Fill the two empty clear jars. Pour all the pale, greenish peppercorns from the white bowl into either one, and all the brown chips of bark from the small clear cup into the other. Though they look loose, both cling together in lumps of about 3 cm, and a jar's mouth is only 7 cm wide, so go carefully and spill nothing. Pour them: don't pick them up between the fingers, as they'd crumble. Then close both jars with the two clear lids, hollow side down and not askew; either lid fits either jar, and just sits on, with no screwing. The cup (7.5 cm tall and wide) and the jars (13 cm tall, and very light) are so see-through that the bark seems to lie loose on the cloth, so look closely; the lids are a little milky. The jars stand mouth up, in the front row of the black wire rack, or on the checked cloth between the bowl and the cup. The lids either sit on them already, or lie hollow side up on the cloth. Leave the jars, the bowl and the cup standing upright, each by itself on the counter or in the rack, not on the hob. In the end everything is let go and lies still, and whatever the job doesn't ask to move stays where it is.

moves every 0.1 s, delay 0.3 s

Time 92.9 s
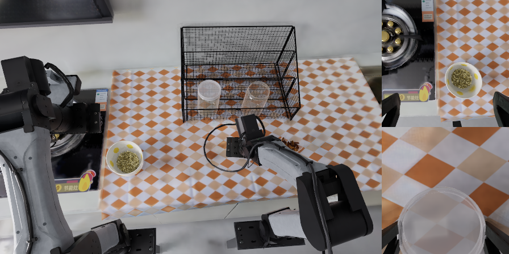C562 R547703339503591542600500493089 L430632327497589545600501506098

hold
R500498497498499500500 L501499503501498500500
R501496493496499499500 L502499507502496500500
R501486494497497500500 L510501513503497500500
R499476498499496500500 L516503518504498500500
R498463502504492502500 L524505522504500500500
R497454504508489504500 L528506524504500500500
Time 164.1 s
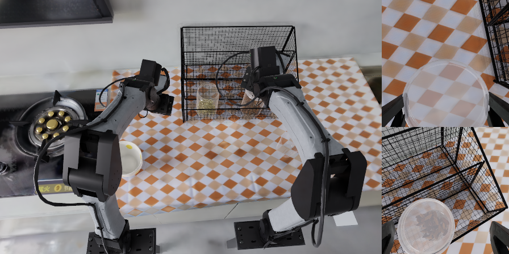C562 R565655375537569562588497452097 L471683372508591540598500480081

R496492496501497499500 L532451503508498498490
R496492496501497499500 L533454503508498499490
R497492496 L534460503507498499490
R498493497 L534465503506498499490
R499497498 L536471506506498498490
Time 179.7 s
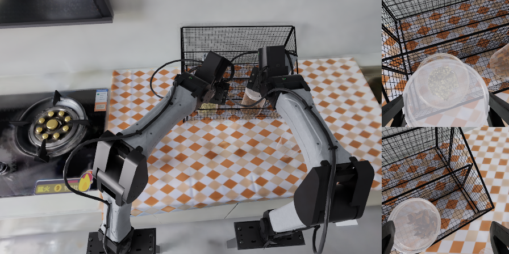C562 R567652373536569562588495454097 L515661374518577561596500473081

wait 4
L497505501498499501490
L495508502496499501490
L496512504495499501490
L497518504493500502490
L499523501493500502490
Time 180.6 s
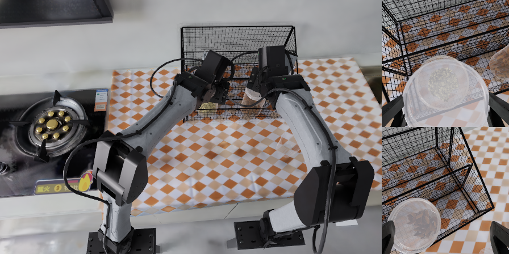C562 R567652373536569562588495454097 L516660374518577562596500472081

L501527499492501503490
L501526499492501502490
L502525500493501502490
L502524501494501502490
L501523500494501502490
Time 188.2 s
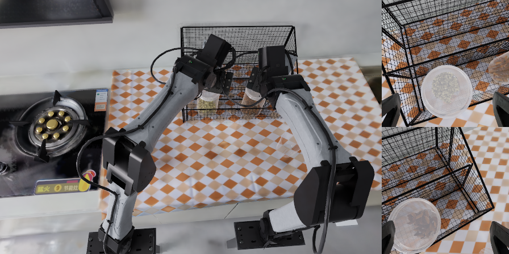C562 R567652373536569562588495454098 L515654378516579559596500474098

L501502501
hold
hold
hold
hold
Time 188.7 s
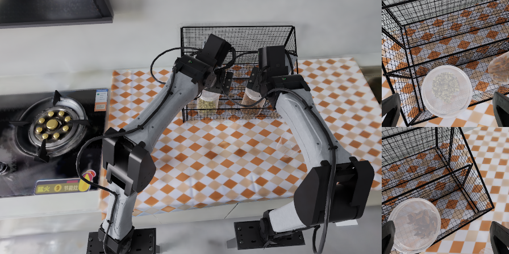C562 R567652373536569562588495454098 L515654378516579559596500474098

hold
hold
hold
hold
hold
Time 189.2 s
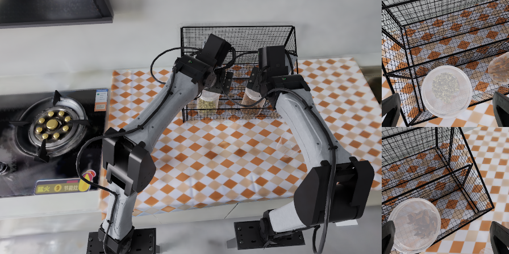C562 R567652373536569562588495454098 L515654378516579559596500474098

hold
hold
hold
hold
hold
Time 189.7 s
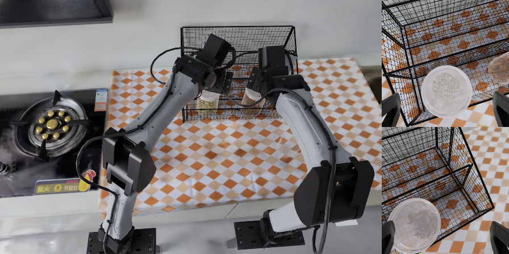C562 R567652373536569562588495454098 L515654378516579559596500474098

done
